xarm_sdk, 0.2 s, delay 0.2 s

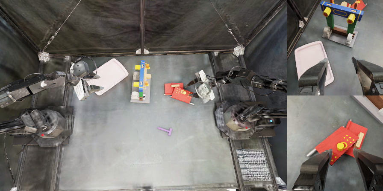R 150 -233 68, 2 66 -75, 83 41 38, 41. L 148 199 201, 26 -72 -64, -94 -33 0, 50. Camera -171 24 869, 35 -2 -94, -4 -100 1
right.set_servo_cartesian([150.2, -233.0, 68.2, 153.3, -32.9, 131.3])
right.set_gripper_position(556)
left.set_servo_cartesian([147.9, 199.3, 201.5, -179.6, -50.0, -71.0])
left.set_gripper_position(680)

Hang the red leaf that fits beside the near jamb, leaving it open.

right.set_servo_cartesian([146.1, -225.0, 56.0, 153.3, -32.8, 131.8])
right.set_gripper_position(540)
left.set_servo_cartesian([147.9, 199.3, 201.5, -179.6, -50.1, -71.1])
left.set_gripper_position(689)
